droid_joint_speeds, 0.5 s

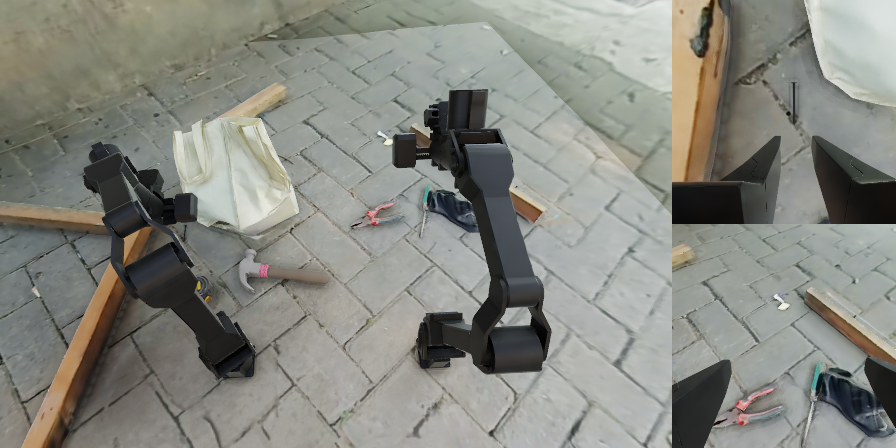R joints 0 69 75 -45 0 -1, 351 -211 282, 78 0 -63, 1 -100 2, 86. L joints 34 98 75 -56 8 30, 305 388 104, 24 -1 -97, 6 -100 2, 20. Camera -172 18 827, 53 -3 -85, -5 -100 1

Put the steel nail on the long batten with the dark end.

[0.00, 0.00, 0.00, 0.00, 0.00, 0.00, 0.00, -0.07, 0.26, -0.19, 0.45, 0.02, 0.43, 0.76]
